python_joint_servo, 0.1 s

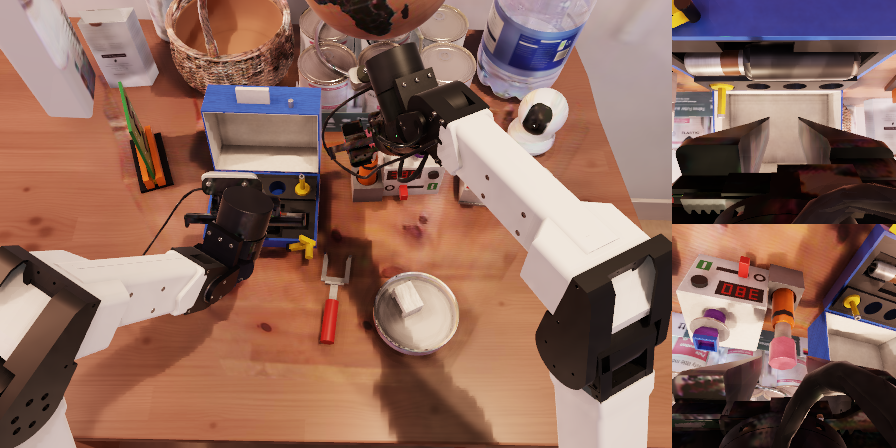R joints 26 125 115 -46 5 6, 496 -53 158, 53 19 -83, -34 94 0, 43. L joints -31 108 52 22 -25 -17, 446 130 77, 86 1 -51, -1 100 0, 24. Camera 4 -3 778, 49 1 -87, 3 -100 1
right.servo_j([0.459, 2.188, 2.004, -0.795, 0.095, 0.103])
right.gripper.move(0.043)
left.servo_j([-0.548, 1.888, 0.907, 0.390, -0.438, -0.297])
left.gripper.move(0.024)

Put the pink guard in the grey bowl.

right.servo_j([0.451, 2.248, 2.028, -0.745, 0.090, 0.097])
right.gripper.move(0.041)
left.gripper.move(0.023)
